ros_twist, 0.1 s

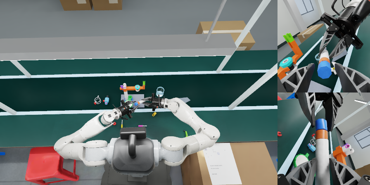R 424 -67 266, 26 93 -27, 64 4 77, 22. L 383 -6 292, 53 -78 -34, -84 -45 -30, 36. Camera -152 -30 1395, 50 0 -86, -2 -100 -1

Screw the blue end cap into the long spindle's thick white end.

right_twist: {linear: {x: 0.000, y: 0.000, z: 0.000}, angular: {x: 0.00, y: 0.00, z: 0.00}}
right_gripper: {position: 0.000}
left_twist: {linear: {x: 0.011, y: 0.000, z: -0.002}, angular: {x: -0.03, y: -0.01, z: 0.04}}
left_gripper: {position: 0.000}
